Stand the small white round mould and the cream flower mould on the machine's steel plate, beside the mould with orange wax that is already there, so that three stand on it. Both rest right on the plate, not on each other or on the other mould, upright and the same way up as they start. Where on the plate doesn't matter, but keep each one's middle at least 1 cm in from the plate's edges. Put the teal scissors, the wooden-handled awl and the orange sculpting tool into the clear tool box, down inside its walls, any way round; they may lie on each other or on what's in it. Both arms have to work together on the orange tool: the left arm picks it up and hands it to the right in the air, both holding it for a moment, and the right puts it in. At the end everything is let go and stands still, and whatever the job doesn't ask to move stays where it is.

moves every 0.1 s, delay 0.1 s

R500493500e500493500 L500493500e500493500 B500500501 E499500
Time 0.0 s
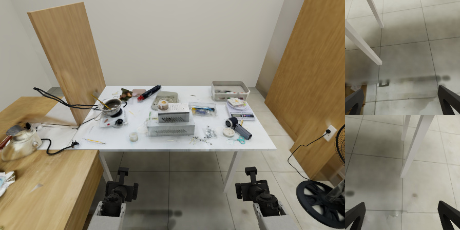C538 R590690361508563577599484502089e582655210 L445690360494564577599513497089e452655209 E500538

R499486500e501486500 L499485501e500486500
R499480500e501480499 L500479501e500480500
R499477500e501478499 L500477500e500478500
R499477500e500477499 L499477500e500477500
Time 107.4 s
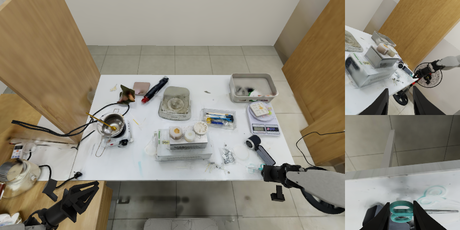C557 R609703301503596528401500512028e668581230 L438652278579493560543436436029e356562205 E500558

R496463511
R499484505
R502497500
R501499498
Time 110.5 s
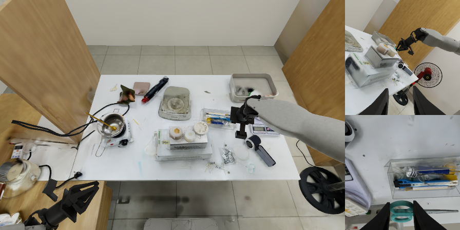C557 R575682361505596529402500519028e642599267 L438652278579493560543436436029e356562205 E500558

R482490530
R483490533
R481488528
R485496521
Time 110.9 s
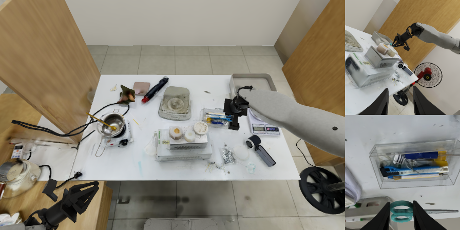C557 R570680370506596529402500520028e635601274 L438652278579493560543436436029e356562205 E500558

R490505515500501500490
R494509512
R494507510
R494505507
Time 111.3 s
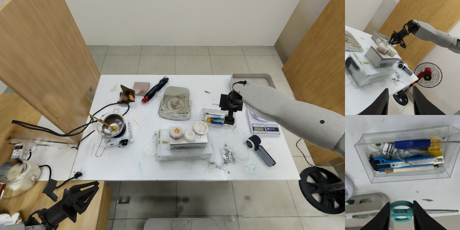C557 R568682375507596529402500522028e630602277 L438652278579493560543436436029e356562205 E500558

R495504506
R496503506
R496504506
R495504506
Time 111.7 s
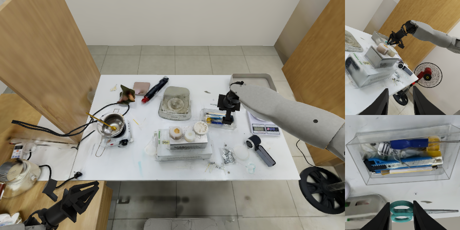C557 R567685377507596528402500522028e628603279 L438652278579493560543436436029e356562205 E500558

R495502505
R496499504
R498498502
R499498502
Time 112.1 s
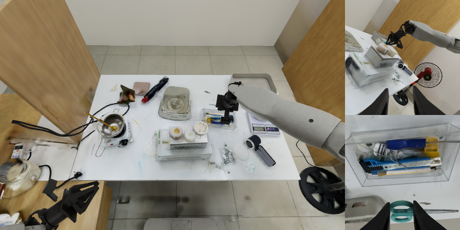C557 R566686377507596528402500522028e627604279 L438652278579493560543436436029e356562205 E500558

R499498502
R499498502
R499498502
R499498502
R499498501
R499498501
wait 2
R499508496
R498517492
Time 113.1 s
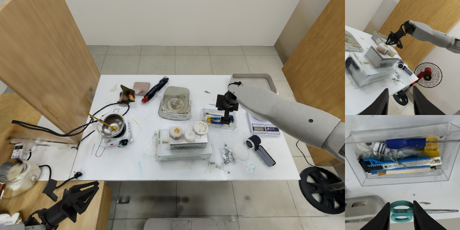C557 R566686378506595529402500521028e626605279 L438652278579493560543436436029e356562205 E500558

R498524490
R498527488
R498524489499501500490
R499518494
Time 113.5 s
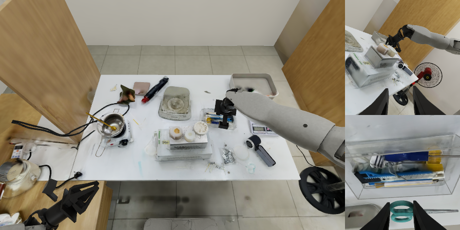C557 R565695374507596529402500521028e625607278 L438652278579493560543436436029e356562205 E500558

R499513499
R500511500
R499507500
R499506500
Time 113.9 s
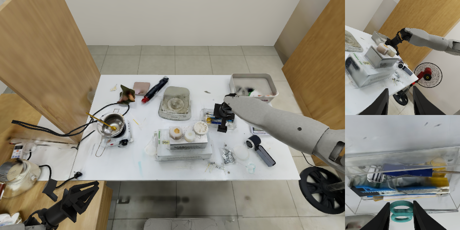C557 R565700374507595529402500522028e623609278 L438652278579493560543436436029e356562205 E500558

R499507499
R500508499
R500505499
R500504500
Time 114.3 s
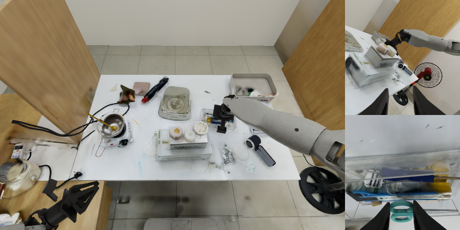C557 R565703374507596529402500522028e622610278 L438652278579493560543436436029e356562205 E500558

R499504500
R499503500501500500515
R499501499500500500515
R500501499500501500512
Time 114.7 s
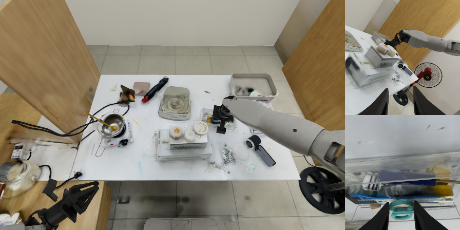C557 R565704374507595529402500521039e622610278 L438652278579493560543436436029e356562205 E500558

hold
hold
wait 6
R500486499
R500474498
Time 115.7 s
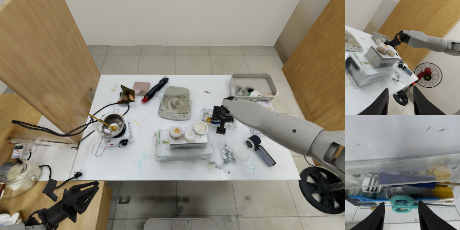C557 R565704374507596529402500522041e623610277 L438652278579493560543436436029e356562205 E500558

R499457498500499501509
R503448499501500500509
R505441501502500500526
R503441500501500500522
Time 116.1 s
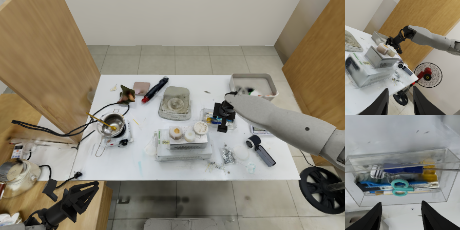C557 R563687371506596528402500522057e628606276 L438652278579493560543436436029e356562205 E500558

R502443497501500500532
R501445496501499500522
R501464499501499500513
R503484502
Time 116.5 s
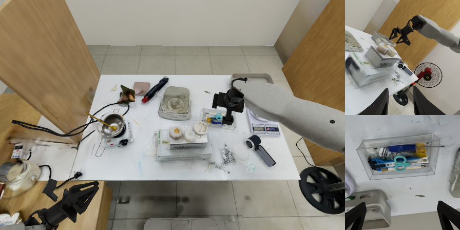C557 R563668370505596529402499522088e634600276 L438652278579493560543436436029e356562205 E500558

R504496502
R502500499
R502500499
R502500499
R502500499
R502500499
R502499499
R502499500
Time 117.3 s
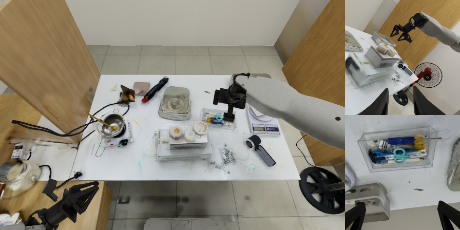C557 R563667371505595530402499522089e635598277 L438652278579493560543436436029e356562205 E500558

hold
hold
hold
hold
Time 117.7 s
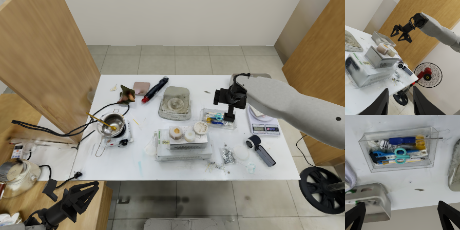C557 R564667371506595530402499522089e635598277 L438652278579493560543436436029e356562205 E500558

hold
hold
hold
hold
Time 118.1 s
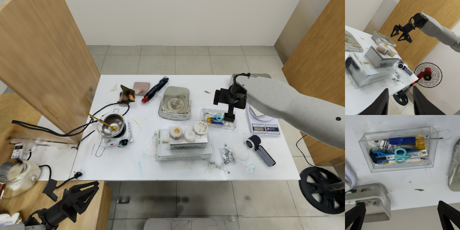C557 R564667371506595530402499522089e635598277 L438652278579493560543436436029e356562205 E500558

hold
hold
hold
hold
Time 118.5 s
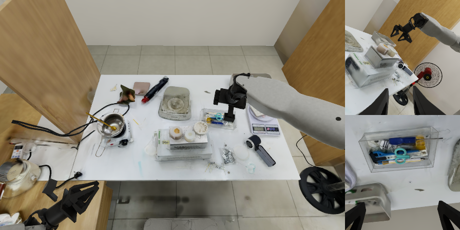C557 R564667371506595530402499522089e635598277 L438652278579493560543436436029e356562205 E500558

hold
hold
hold
hold
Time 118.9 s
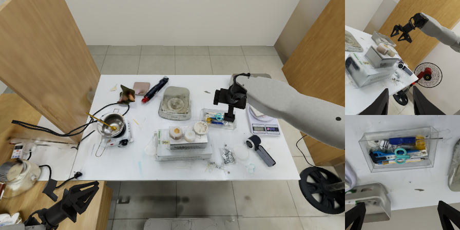C557 R564667371506595530402499522089e635598277 L438652278579493560543436436029e356562205 E500558

done
